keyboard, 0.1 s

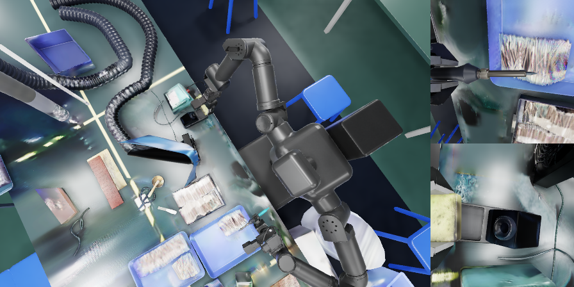R -63 1421 478, -24 95 -17, -57 1 82, 60. L 209 1355 -144, -18 88 43, -55 -45 70, 21. Camera 1505, 0 98 19, 100 0 0

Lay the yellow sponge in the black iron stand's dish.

R> a1 f4 w1 i1 e1 l2 x4 L> x21
